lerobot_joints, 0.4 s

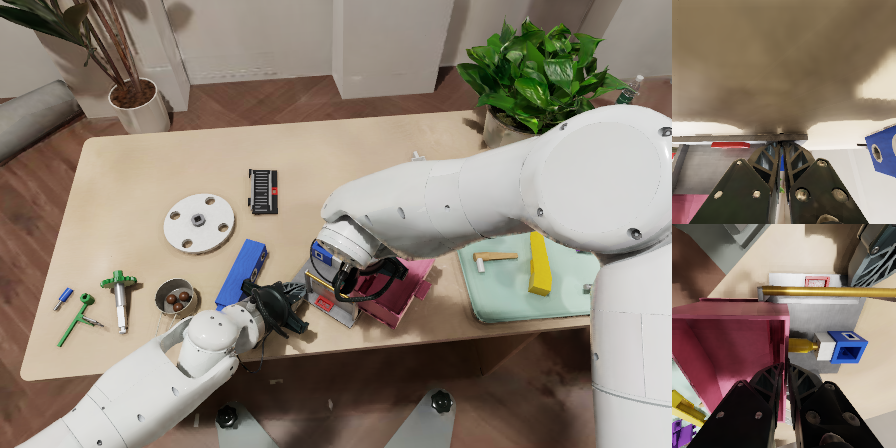R joints 25 -85 -55 -93 27 16 42, 454 -65 96, 24 -15 -96, 58 81 2, 3. L joints 72 -43 -35 -100 135 -17 -5, 445 68 16, 64 -52 -57, 63 78 0, 0. Camera 83 16 816, 53 -2 -85, -5 -100 0
{"right_j1.pos": 25.0, "right_j2.pos": -85.4, "right_j3.pos": -55.2, "right_j4.pos": -92.9, "right_j5.pos": 27.4, "right_j6.pos": 15.8, "right_j7.pos": 41.7, "right_grip.pos": 4, "left_j1.pos": 72.5, "left_j2.pos": -42.6, "left_j3.pos": -35.0, "left_j4.pos": -99.6, "left_j5.pos": 135.3, "left_j6.pos": -17.3, "left_j7.pos": -4.7, "left_grip.pos": 0}

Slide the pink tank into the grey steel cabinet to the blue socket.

{"right_j1.pos": 24.1, "right_j2.pos": -86.8, "right_j3.pos": -54.7, "right_j4.pos": -90.1, "right_j5.pos": 27.8, "right_j6.pos": 15.0, "right_j7.pos": 42.8, "right_grip.pos": 0, "left_j1.pos": 72.5, "left_j2.pos": -42.5, "left_j3.pos": -34.9, "left_j4.pos": -99.6, "left_j5.pos": 135.1, "left_j6.pos": -17.7, "left_j7.pos": -4.8, "left_grip.pos": 0}
